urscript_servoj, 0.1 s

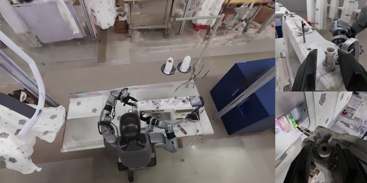R joints -5 -33 -17 -41 -37 -54 56, 197 -67 126, 46 74 -48, -2 55 83, 34. L joints -81 33 -33 31 -51 21 -92, 273 -27 241, -46 -89 -4, -89 46 2, 29. Camera -191 -16 1169, 52 -3 -85, -7 -100 -1
servoj([-0.0822, -0.5838, -0.2897, -0.7161, -0.6410, -0.9504, 0.9761]) # right
rq_move(148) # right
servoj([-1.4204, 0.5827, -0.5747, 0.5439, -0.8910, 0.3746, -1.5982]) # left
rq_move(164) # left

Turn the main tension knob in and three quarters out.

servoj([-0.0859, -0.5813, -0.2872, -0.7176, -0.6423, -0.9440, 0.9780]) # right
rq_move(146) # right
servoj([-1.4354, 0.5829, -0.5781, 0.5468, -0.8999, 0.3707, -1.6026]) # left
rq_move(162) # left
